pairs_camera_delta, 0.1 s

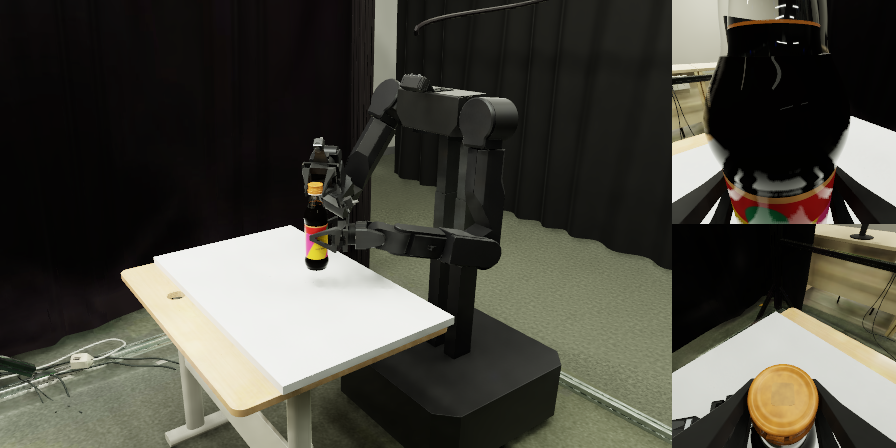R -55 -82 1491, -18 65 -74, -98 -7 18, 43. L -58 26 1539, -100 -2 1, 2 -34 94, 63. Camera 700, 0 -94 -34

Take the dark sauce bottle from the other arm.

R: position x=+0 y=+0 z=+0 rotation rx=+0.0 ry=-0.1 rz=+0.0 grip=-41 | L: position x=+0 y=+0 z=+0 rotation rx=+0.0 ry=-0.1 rz=+0.0 grip=-41
